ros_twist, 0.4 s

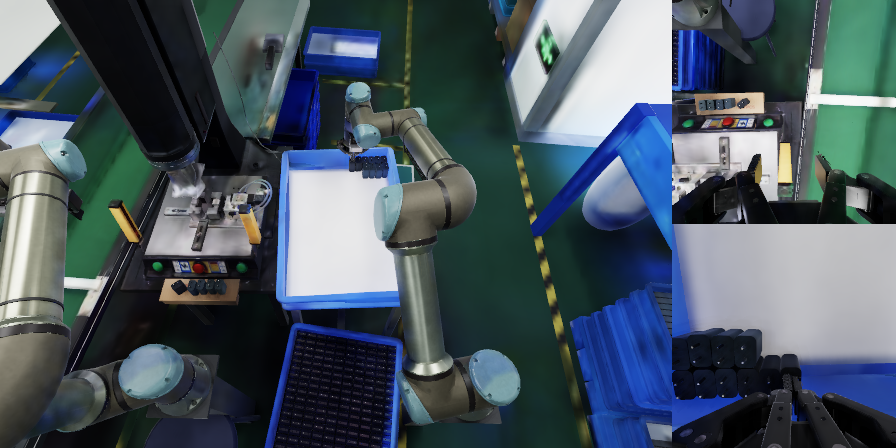R 796 -84 71, 9 1 -100, -4 100 1, 4. L 340 643 337, 8 0 -100, 0 100 0, 59. Camera -145 -28 1070, 54 0 -84, 2 -100 1

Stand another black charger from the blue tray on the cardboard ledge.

right_twist: {linear: {x: 0.002, y: -0.001, z: 0.121}, angular: {x: 0.00, y: 0.00, z: 0.00}}
right_gripper: {position: 0.000}
left_twist: {linear: {x: 0.000, y: 0.000, z: 0.000}, angular: {x: 0.00, y: 0.00, z: 0.00}}
left_gripper: {position: 0.060}
